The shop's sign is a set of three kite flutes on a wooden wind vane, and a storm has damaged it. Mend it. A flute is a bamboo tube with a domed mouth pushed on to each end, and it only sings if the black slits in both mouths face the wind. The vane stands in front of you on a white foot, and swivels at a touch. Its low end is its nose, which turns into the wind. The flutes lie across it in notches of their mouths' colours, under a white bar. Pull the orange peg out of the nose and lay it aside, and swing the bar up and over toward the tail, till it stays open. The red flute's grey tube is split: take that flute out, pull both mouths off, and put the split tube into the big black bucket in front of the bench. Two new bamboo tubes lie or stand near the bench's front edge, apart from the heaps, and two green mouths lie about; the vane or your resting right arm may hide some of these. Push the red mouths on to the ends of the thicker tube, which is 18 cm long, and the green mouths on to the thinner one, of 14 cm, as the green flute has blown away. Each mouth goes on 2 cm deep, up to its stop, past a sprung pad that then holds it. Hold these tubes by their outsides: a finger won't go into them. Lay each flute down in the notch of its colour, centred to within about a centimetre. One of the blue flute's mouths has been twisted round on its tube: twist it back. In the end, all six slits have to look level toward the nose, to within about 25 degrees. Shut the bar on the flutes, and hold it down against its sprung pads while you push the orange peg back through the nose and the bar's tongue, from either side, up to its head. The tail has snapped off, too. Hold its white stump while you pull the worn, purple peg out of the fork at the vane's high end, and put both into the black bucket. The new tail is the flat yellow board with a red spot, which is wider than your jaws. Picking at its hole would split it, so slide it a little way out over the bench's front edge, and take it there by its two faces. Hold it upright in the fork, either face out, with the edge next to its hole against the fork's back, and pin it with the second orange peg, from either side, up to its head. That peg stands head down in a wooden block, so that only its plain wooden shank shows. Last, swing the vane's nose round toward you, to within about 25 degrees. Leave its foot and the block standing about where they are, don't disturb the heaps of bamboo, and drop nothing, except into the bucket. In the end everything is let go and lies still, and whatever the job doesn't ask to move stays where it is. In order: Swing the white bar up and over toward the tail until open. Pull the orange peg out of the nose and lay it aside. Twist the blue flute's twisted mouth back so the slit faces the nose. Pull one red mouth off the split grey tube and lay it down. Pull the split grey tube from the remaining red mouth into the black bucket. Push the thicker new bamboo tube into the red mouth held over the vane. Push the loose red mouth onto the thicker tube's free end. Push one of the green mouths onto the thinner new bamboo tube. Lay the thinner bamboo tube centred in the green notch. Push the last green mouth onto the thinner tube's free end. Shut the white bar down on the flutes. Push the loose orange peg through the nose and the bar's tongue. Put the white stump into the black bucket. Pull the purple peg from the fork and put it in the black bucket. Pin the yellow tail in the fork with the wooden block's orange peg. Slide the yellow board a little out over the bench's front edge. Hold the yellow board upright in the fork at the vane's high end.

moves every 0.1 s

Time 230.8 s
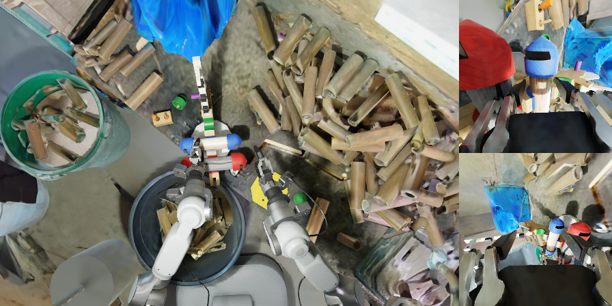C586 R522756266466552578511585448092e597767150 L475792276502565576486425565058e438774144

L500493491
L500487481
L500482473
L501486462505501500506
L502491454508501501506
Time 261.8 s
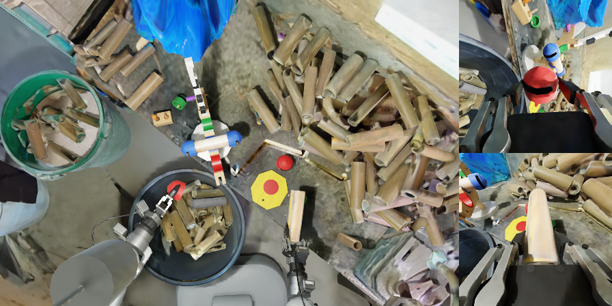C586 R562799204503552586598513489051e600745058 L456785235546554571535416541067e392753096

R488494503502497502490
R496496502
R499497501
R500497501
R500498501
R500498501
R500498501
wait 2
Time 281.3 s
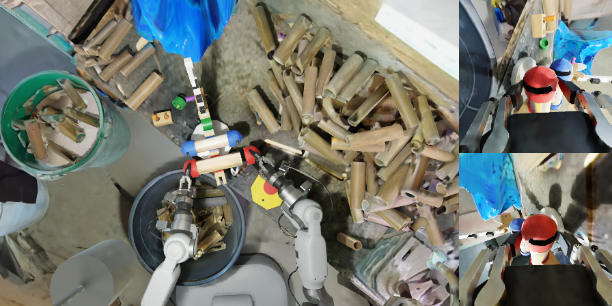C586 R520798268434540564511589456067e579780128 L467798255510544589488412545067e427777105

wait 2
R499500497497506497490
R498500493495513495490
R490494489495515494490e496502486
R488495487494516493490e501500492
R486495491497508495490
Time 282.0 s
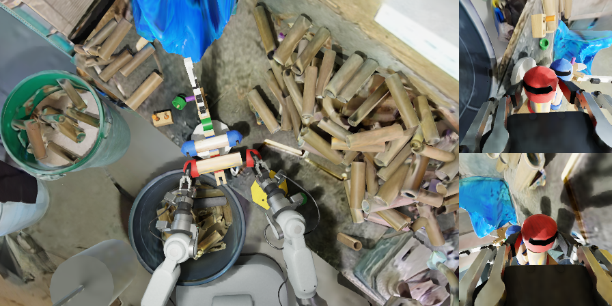C586 R520799265456552573508583445067e577781123 L467798255510544589488412545067e427777105

R483495495
R492501502501499501490e518496507
R495503505502498501490e525494509
R497504504505495501490
R494502502508492504490
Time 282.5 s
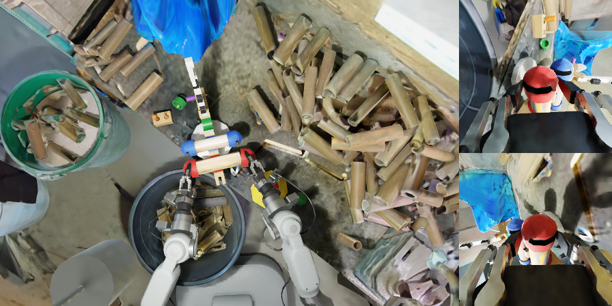C586 R516798266451546574508587451067e583779125 L467799255510544589488412545067e427777105

R495504500506490505490e521494501
R498505500503490505490e523492507
R500503501500491504490
R499503501497492503490
R501502502498496501490
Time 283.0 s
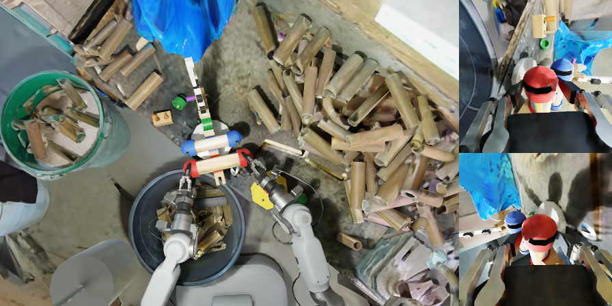C586 R514799265436540566507589454067e590777128 L467799255510544589488412545067e427777105

R502502501
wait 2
R498501499
R495501498
R492500497
R488500496
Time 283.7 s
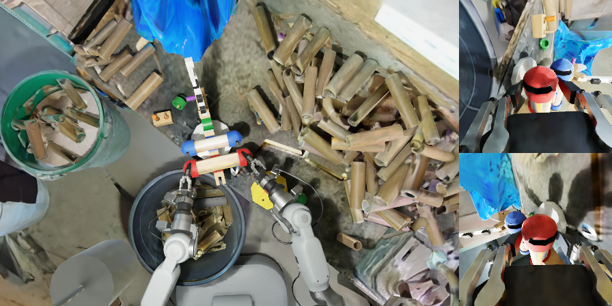C586 R513798266437540566508588454067e589777128 L467799255510544589488412545067e427777105

R487500495
R486500495
R487500495
R489500495
R491500495
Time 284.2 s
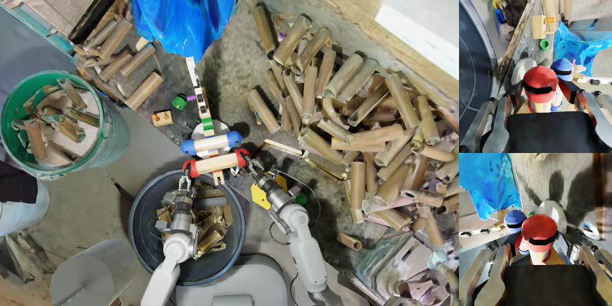C586 R512798266437540567508588454067e588777128 L466799255509544589488412545067e427777105

R492500496 L502500500
R492500496 L502500500
R492500496 L502500500
R492500496
R492500496
R490500495
R488500495499499500490
R488500495
R489500495
R489500495
R489500495
R489500495
R489501495
R489501495
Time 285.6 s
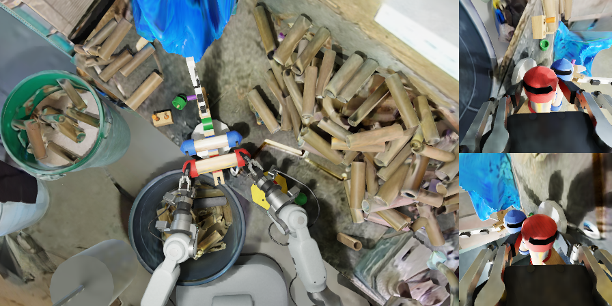C586 R511798265438541567508588453067e588778128 L466799255509544589488412545067e427777105

R490500495
R492500495
R493500496
R493500497
R495500497
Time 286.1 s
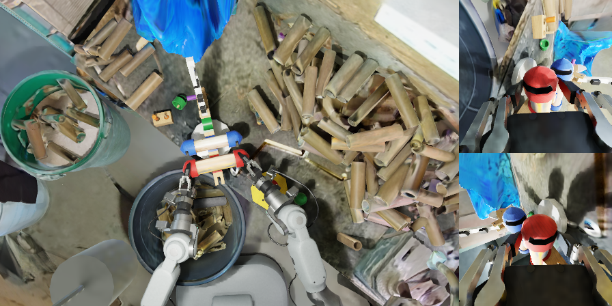C586 R510798265437541566508588453067e588778128 L467799255509544589489412545067e427777105

R495500497
R496500498
R498500498
R499500498 L501500500500501500522
R500500499 L501500500500501500522
R500500499499499501522 L500500499500500500520
R501501500499500500522e505498502 L496500500500499501507
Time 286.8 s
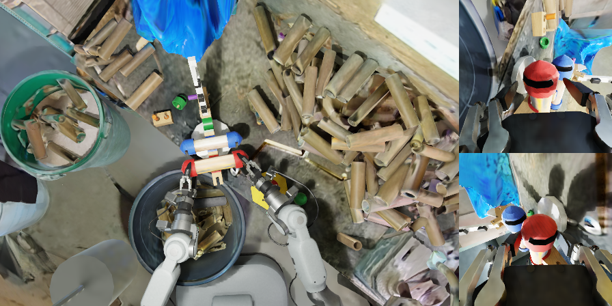C586 R509798264436541565508588453075e588777128 L468799255511544589489412545088e427777105

R502501501500500499519 L497500500
R502500501500500500506 L498501500
hold
R502500501
hold
R504497498
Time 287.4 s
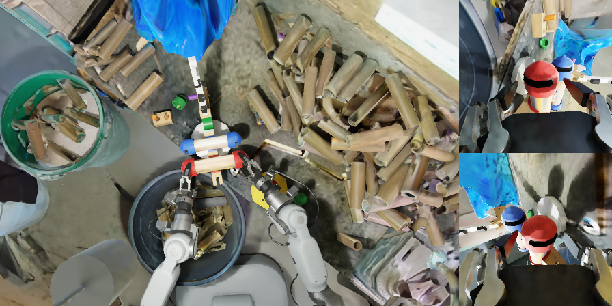C586 R509799264436541565508588453088e589777129 L467799255510544589489412545088e427777105

R507495495
R513490490501500499500 L499497494
R517487485 L499494489
R520484482502504497500 L497489479501501500500
R522484482504506494500 L495484473502501501500
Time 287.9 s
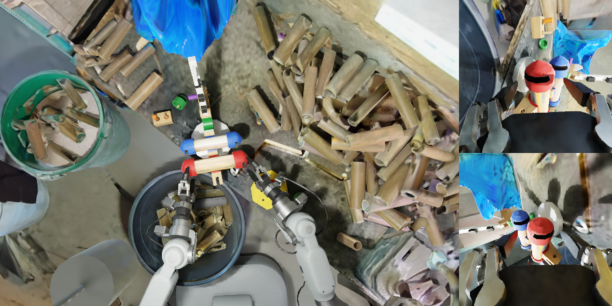C586 R518793259440542568509588454088e594775121 L466795250510544589490411545088e423775101

R519485480505508491494 L492476476506505508491
R521486482507512489494 L490470482510510514491
R518485480508512489492 L485467495515515522480
R516487479507512489495 L482466505519518528485
R516487480507512488493 L479471518520517532490
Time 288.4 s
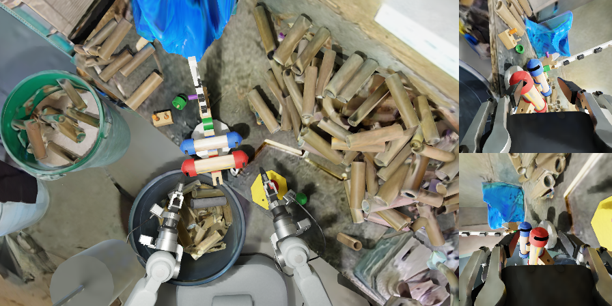C586 R531788252464542583518591462079e596774108 L461780246518527594526406522069e406764094

R514488480507512488495 L479478527519515533500e467477519
R515489480507512489493 L479482537518513535500e475483530
R515490479506512489495 L477485543517511537500
R515491481506511489493 L479491547513510540500
R512491483506510490495 L482497548510508541500
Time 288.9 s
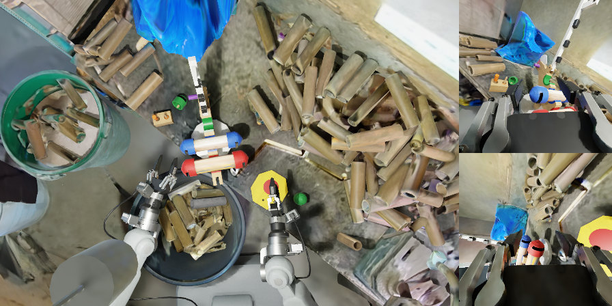C586 R542781243495534594532590469070e594773098 L450770264528515595581444485067e392754110

R509495487504508493500 L488507546506507541500
R504498490502505497500 L492518544502506541500
R502499495 L497526539497506539500
R499500498 L499531536493506538500e509495547
Re494501496 L503531533490507535500e512493550
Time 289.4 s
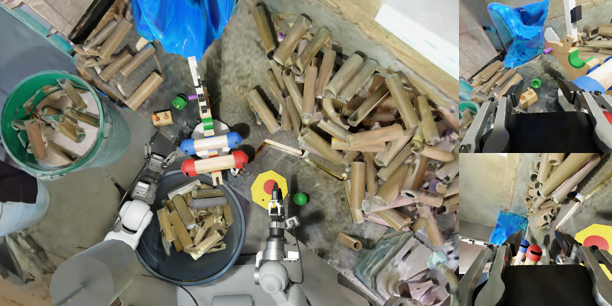C586 R545780240505530595535589470067e591774094 L446782286521539589593519470067e391748136

Re494501496 L504529532488507532500
L503527532486509530500
L504527531483510529500
L501526530484509525500
L502525529485509521500
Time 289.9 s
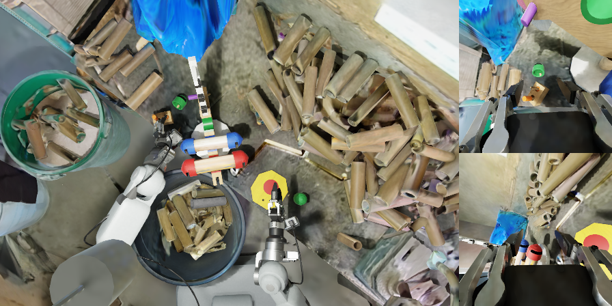C586 R545780240505530595535589470067e590774094 L448797300508570571568548445067e399738164

L499528527490506514500e528474545
L497526527495503508500e528483534
L496528522497501504500
L497527520
L498520515
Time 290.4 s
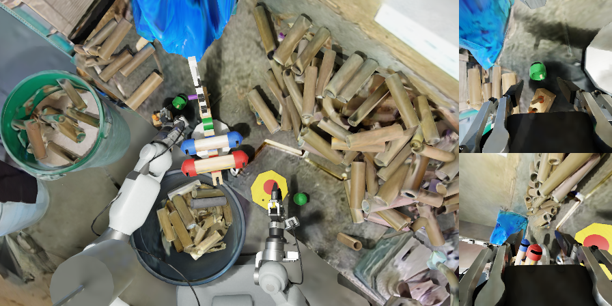C586 R545780240505530595535589470067e590774093 L448809312504575566560551438067e411732178

L498514510
L499506505
L501502501
hold
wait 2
R504504496499501498500e500499495
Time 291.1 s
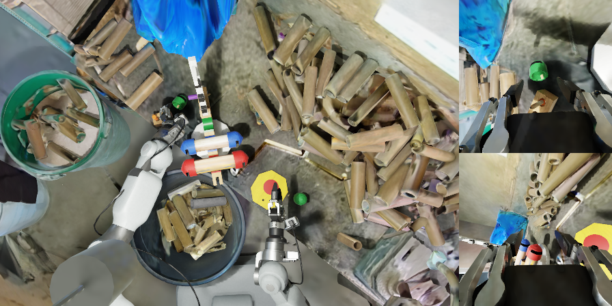C586 R545780239505530595536588470067e590773092 L447812314503576565560551438067e415733180

R517513486496502494500e498495483
R533525471491505489500e497489467
R551533455487508484500e495481454
R563536441484509480500e493473444
R574534429481511476500e492465440
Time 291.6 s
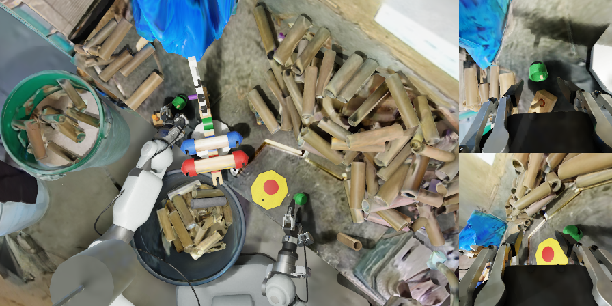C586 R569793220527543586554567450067e588765073 L448812314503576565560551438067e415733180

R580527421480511473500e492459441
R579515418479510473500e492454444
R575505419479510473500e492453452
R564494429483508476500e493456461
R547490445486506482500e495464472
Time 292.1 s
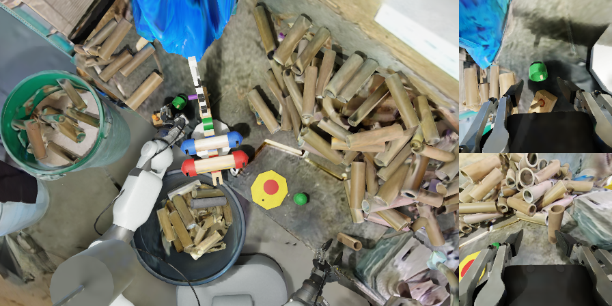C586 R606797183561546564564517426067e585744049 L448812314503576565560551438067e415733180

R528492466491504489500e497478484
R511495488497501496500e499491494
R503500497
hold
hold
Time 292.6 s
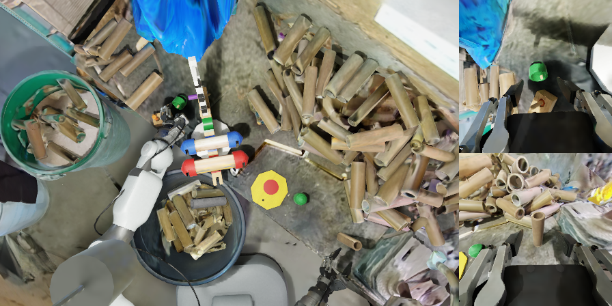C586 R611795177566545560564509424067e585739046 L448812314503576565560551438067e415733181

hold
R501502501 L500502502
R503503503 L500504504
R507504506e522506512 L500508507
R510506509e528507515 L499511510
R511507512500500498500 L498514512501501500500
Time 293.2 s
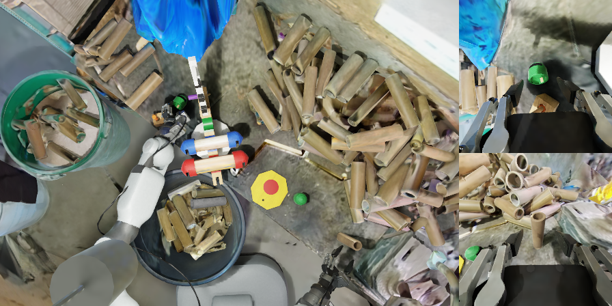C586 R614797180566545560564509423067e591741049 L449816317504576565560551438067e420733183

R512509511 L497514513
R513509511 L495515512
R513508512e514507512 L497514512501500501500
R513507512e513507512 L497511509
R513507511 L495510506
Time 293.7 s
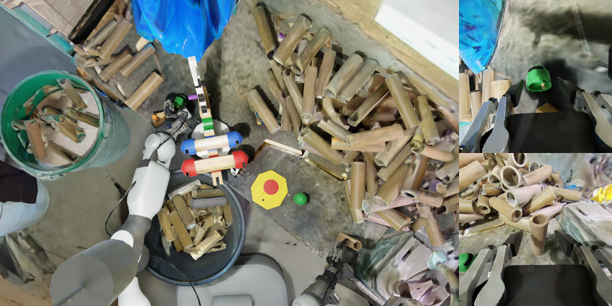C586 R619801185567545560563508423067e594745054 L449822322505575566559552438067e431734187

R510506508 L495504504
R508505506 L497501502
R504502504 L498500501501500500460
R502501502 L500500500501501500460
R500500501500500499460 L500500500500501500460
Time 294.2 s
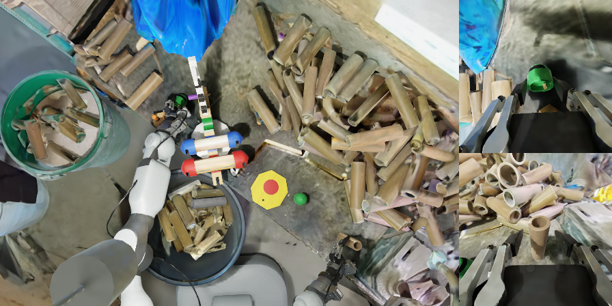C586 R622802187567545560563508423067e595747056 L448822324505574567559552438051e434734188

R500500501500500499460 L498502499500500500460
R500501501500500500460 L498501500500500500460
R500502500499500500463 L500501499500500500460
R500501500499500500463
R500501500500500500463
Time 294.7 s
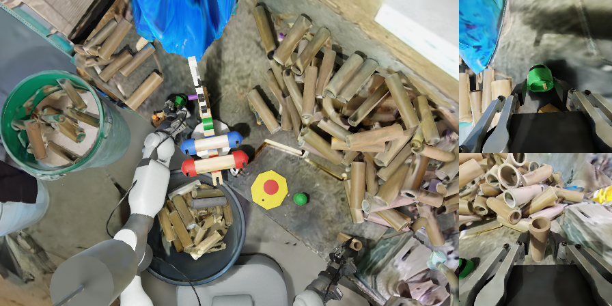C586 R622802188567544560563507423037e596747057 L448822324505574567559552438051e434734188

R500498500
R500494499
R499485500
R499476502
R497468506 L500497498
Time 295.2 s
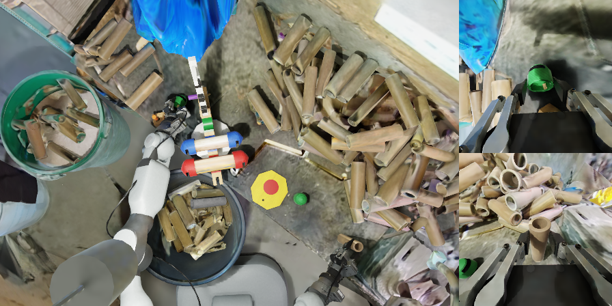C586 R622797187567545559563507423037e596747057 L448822323504574567559552438051e432734187

R494465508 L500494497
R491464512 L500485493
R489464514 L501477491
R490471512 L502468485
R493479509 L504463479
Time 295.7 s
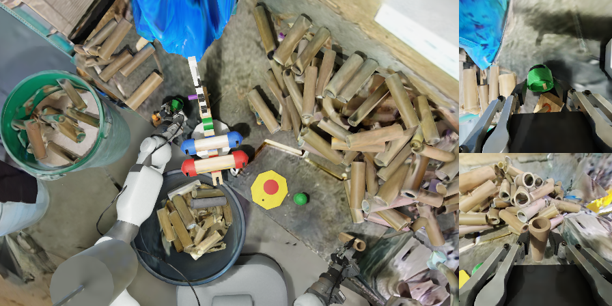C586 R618784191567545559563507423037e596750059 L445814317503575566559552438051e418733182

R497489505e489507500 L505460475
R498494503e488504497 L506459474
R501496501 L507468481
R501495501 L506477487e482487493
R501496501 L505488494e491490498
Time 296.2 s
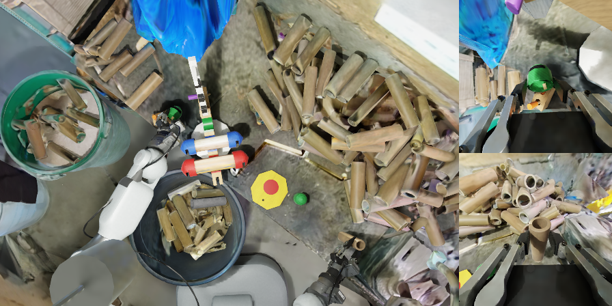C586 R617782192567545559563507423037e593751059 L447801307505575566559551438051e404729174

R501496501 L501493500
R501497501 L500496502
R500498501 L500496502
L500496502
L500497502
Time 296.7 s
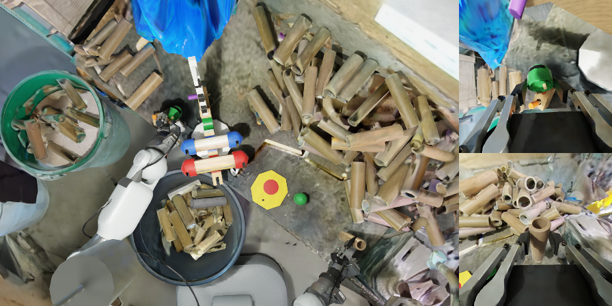C586 R617782192567544559563507423037e593751059 L447800307505574567559552438051e403728174

hold
hold
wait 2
L501495496502499495490
L502490493504497491490
L503482484508494483490
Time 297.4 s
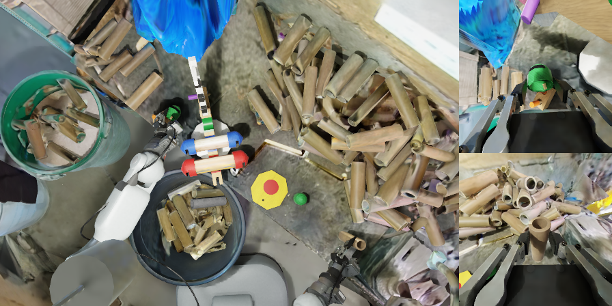C586 R617781192567544560563507423037e593752059 L447795306509570571566550443051e399730169

L508475478512493476490
L508471473512493470490
L509469471511493467490e475516451
L508467471508494466490e479512454
L509468470505496465490
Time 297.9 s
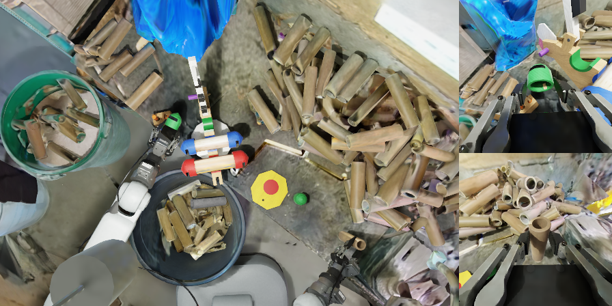C586 R617781192567544560563507423037e593752059 L451779293531542585591513460051e388738147

L511467471502497463490
L513468471500498462490
L521469472496498461490
L527472472491498460490
L537473475487498460490e514527481
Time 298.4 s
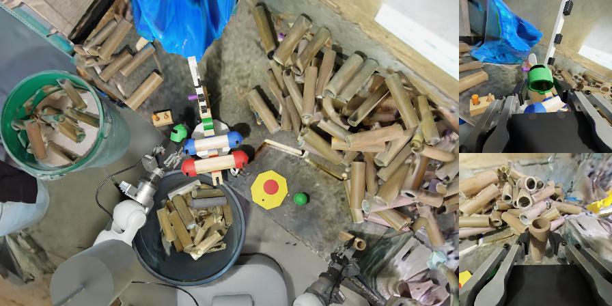C586 R617781192567544560563507423037e593752059 L461763280548519586578447469051e388746133

L545476478483498460490e523533486
L551480482479497461490
L551483487476496463490
L553488495474493466490
L552494503473491469490
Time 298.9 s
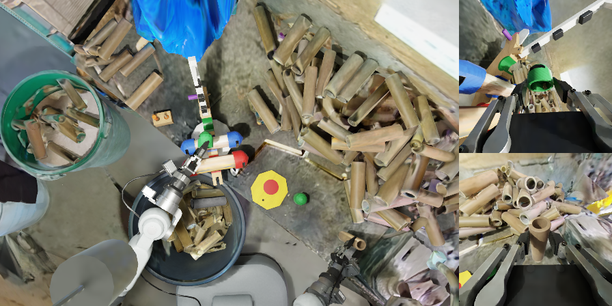C586 R617781192567544560563507423037e593752059 L486759275551522583526404510051e405762134

L554498509472489471490e568533528
L551501514471487473490e573525534
L548502514472486476490
L542503514474486479490
L533501510482490484490
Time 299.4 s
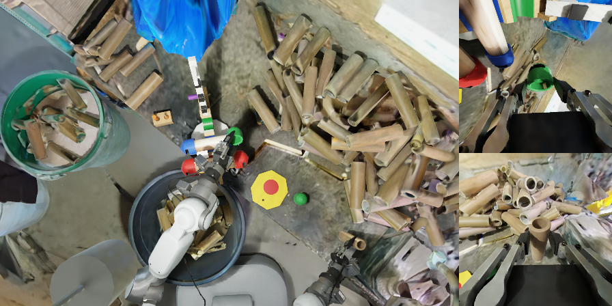C586 R617781192567544560563507423037e593752059 L509761281544541580477419554051e436771150

L523502507488493490490e520493521
L508503505493496496490e503494513
L503499502
hold
hold
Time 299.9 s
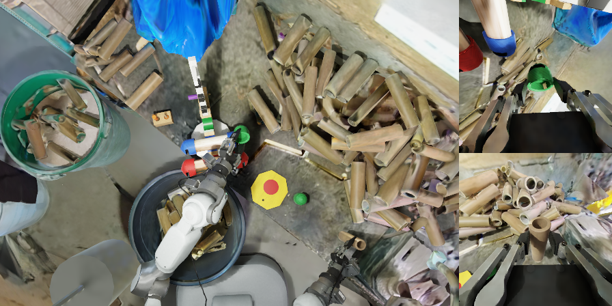C586 R617781192567544560563507423037e593752060 L513761282543545578470426560051e441770156

hold
R499499503501499500490e501500500
R495496514504497499490e499504503
R490492528508494498490e497511509
R483490541511491498490e495516514
R476485551513488497490e493521519
